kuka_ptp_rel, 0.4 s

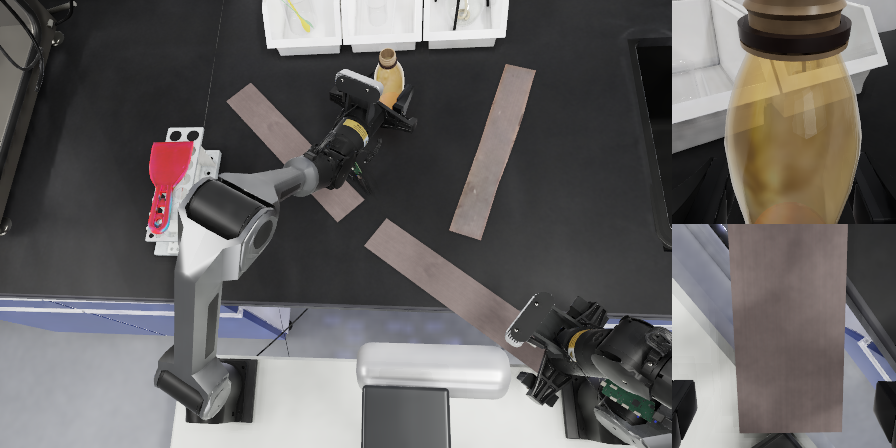R joints 47 48 -13 3 49 -6, 68 -215 33, 11 15 -98, 80 -60 -1, 87. L joints -28 130 -72 1 -38 -3, 519 19 84, 86 -46 -24, -47 -88 0, 50. Camera -20 -9 834, 34 14 -93, 4 -99 -14

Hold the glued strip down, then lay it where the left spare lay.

R: PTP_REL {A1 -1.09, A2 3.34, A3 3.24, A4 0.53, A5 -6.34, A6 -1.66}
R: GRIP(79.6)
L: PTP_REL {A1 0.05, A2 -0.24, A3 0.40, A4 0.11, A5 0.96, A6 -0.04}
L: GRIP(90.3)
